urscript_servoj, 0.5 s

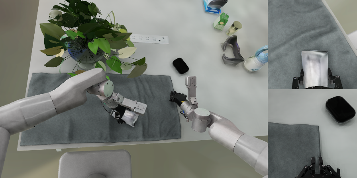R joints 66 75 -112 -98 93 -3 -18, 456 -396 21, 72 5 -69, 7 -100 0, 9. L joints -62 10 85 -73 -16 28 -59, 344 -133 25, -21 -48 -85, -91 41 -1, 56. Camera 147 -1 860, 36 -20 -91, -7 -98 19
servoj([1.1557, 1.3135, -1.9565, -1.7173, 1.6195, -0.0443, -0.3228]) # right
rq_move(222) # right
servoj([-1.0808, 0.1663, 1.4900, -1.2709, -0.2716, 0.4875, -1.0339]) # left
rq_move(52) # left

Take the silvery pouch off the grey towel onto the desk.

servoj([1.2544, 1.4505, -1.9012, -1.8542, 1.6409, 0.1023, -0.3229]) # right
rq_move(255) # right
servoj([-1.1183, 0.2731, 1.4172, -1.4570, -0.3211, 0.6872, -1.0170]) # left
rq_move(199) # left
